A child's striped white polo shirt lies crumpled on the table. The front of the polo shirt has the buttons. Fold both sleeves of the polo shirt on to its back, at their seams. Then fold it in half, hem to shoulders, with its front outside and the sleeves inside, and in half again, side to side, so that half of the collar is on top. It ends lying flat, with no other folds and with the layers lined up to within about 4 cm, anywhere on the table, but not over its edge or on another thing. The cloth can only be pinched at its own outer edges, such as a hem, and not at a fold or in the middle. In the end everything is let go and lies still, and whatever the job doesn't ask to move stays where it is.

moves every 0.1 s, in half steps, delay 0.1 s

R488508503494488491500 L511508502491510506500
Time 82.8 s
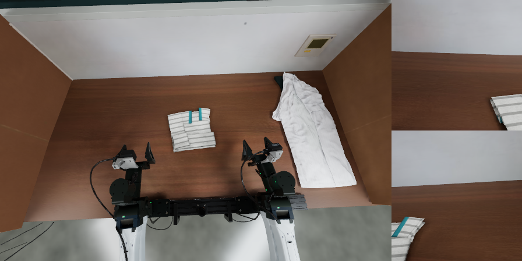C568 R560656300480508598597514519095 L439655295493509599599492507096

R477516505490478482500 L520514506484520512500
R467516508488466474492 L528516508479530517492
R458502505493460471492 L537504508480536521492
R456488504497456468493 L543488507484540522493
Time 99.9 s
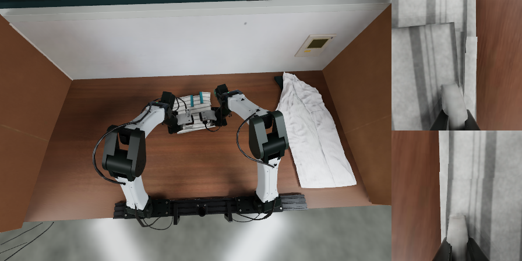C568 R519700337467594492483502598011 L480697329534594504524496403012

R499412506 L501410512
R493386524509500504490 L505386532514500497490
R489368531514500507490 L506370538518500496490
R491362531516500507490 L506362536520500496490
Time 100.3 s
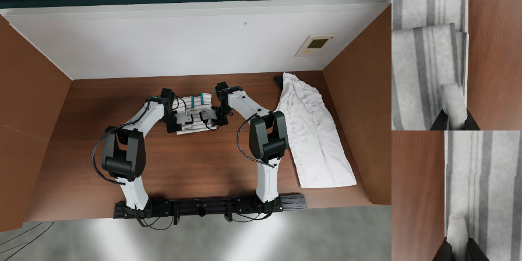C568 R520694334470594486483510598011 L479690326532595497524488404012

R490358529518500508490 L506362534521500495490
R492354527518500508490 L505366530520500496490
R491352525518500508490 L504366526520500496490
R491352525518500508490 L506366525520500496490
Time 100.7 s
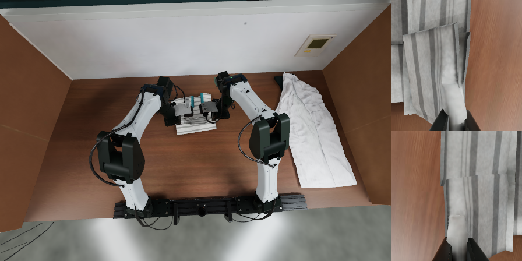C568 R519679336470594485483510598011 L479674328532595497524489404012

R494392520518500508490 L505398521520500496490
R493436516514500507490 L504430520518500496490
R497466503507500505490 L505456511513500495490
R497466505507500505490 L504458509513500495490
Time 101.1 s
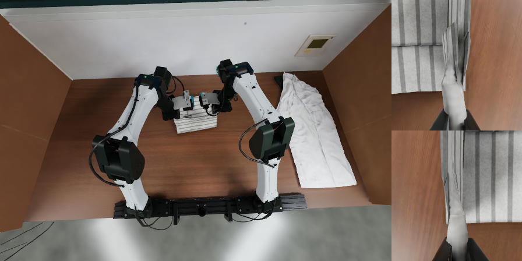C568 R519667339469595490483505598011 L479664330532595500524492403012

R497466503507500505490 L504460509513500495490
R497466505507500505490 L504460507511500495490
R497470503505500505490 L504462507511500495490
R497476503505500505490 L503466505509500496490
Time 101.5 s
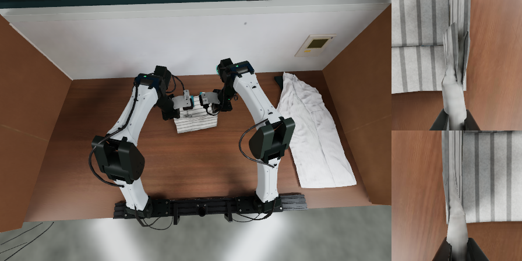C568 R519666339469595491483504598011 L479663331532595501524493403012

R496482501503500505490 L505478503505500497490
R498484498 L504492501
R496486499 L504502499
R498486498 L503504497
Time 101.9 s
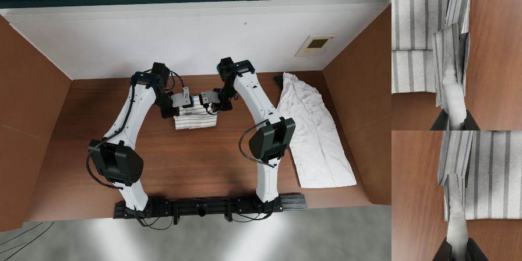C568 R519665339469595492483503598011 L479659331533594505524497403012

R498486498 L503504497
R498488498 L503504497
R498494500 L503504497
L502504498
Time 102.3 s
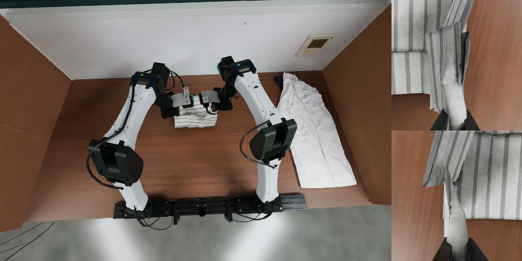C568 R518663339467594493483502598011 L480659331534594505524496403012

L500504498
L500504500
L500504500
L500504500
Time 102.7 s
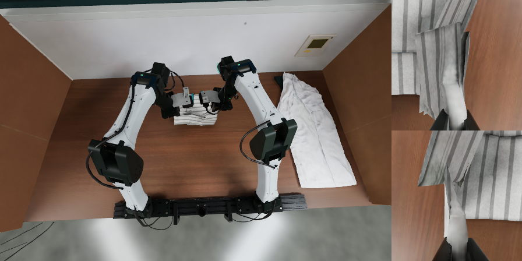C568 R518663339467594493483502598011 L480659331534594505524496403012

L500504500
hold
R500504500 L500504500
R502504500
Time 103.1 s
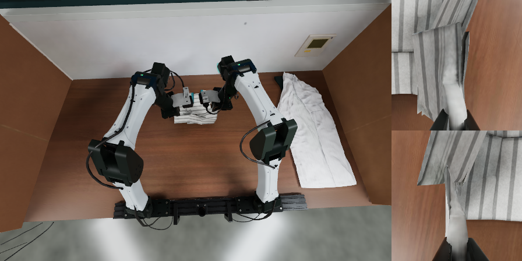C568 R518663339467594493483501598011 L480659331534594505524496403012

R502504500
R504466509514502499490 L498470511513504505490
R508428519531504499490 L497436523529506510490
R514394527543506499490 L495404534542508513490
R518370535553510498490 L494384538551510515490
R519372537553512498490 L492376539555512516490
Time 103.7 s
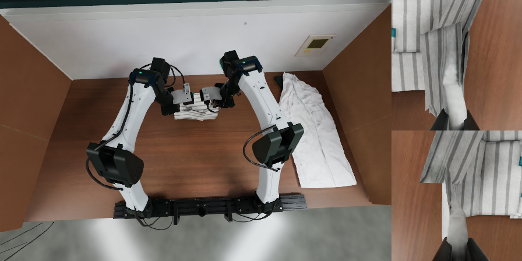C568 R519653341466594505483489598011 L480652335532594515523508403012

R517386537551512499490 L490380539553512519490
R515400540549512497490 L490388545555512516490
R513406540547512498490 L487390550555510516490
R511406541549514497490 L485390551556508514490
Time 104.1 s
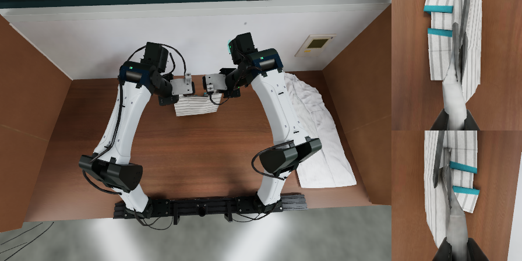C568 R520633347464587533487461591011 L481635341529588537516533407012

R509406541549514497490 L485388551556506514490
R509406539549514497490 L484388547556504514490
R509410539547514498490 L484386547556504514490
R509412541547514498490 L483386545556502514490
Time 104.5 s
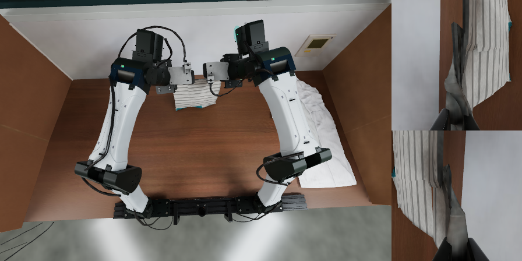C568 R519615355463572559492434575011 L481619351528574561511561421012

R511414539547512498490 L483386543556502512490
R511416541547512498490 L483386541556500512490
R511420539546510496490 L480386539556498512490
R509432541544508494490 L478386538554496510490
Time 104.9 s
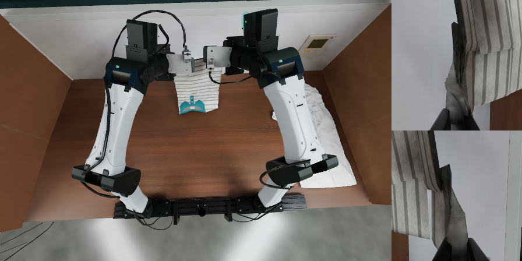C568 R519600362463552577498417556011 L481606359529557577507579438012

R508440543541508493490 L475388536554494510490
R508444543541508493490 L476388538554492510490
R508442545541508493490 L474392539553492508490
R509476533523508493490 L475424524537490508490
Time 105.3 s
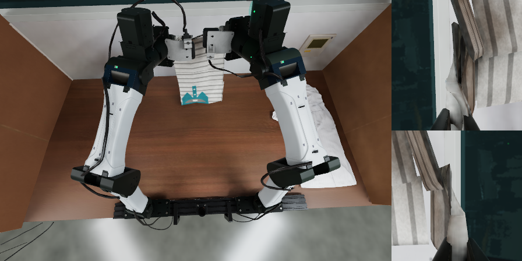C568 R518584368462528588500405530011 L482590366530534589505593463012

R511504522508508492490 L478460511518490508490
R511518520501508494490 L477482507508490506490
R511518520501510494490 L477482507507490505490
R508518519499510496490 L479482507507490503490
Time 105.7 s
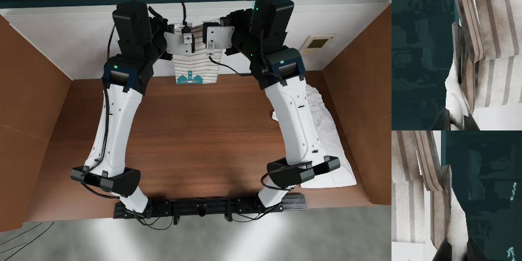C568 R518580369461522590498403523011 L482585367530526592503596472012

R508518519499510496490 L479484507507490503490
R508520519499508496490 L481486506505492503490
R505522515497506497490 L485492505504494501490
R503526514495504497490 L489496505
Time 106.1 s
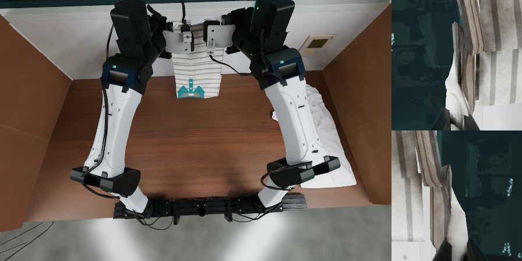C568 R519579370464520591498402521011 L481583367528524593503597475012

R500524510495502497490 L491506506
R498518509 L495510503
R497510505 L498510502
L500510502
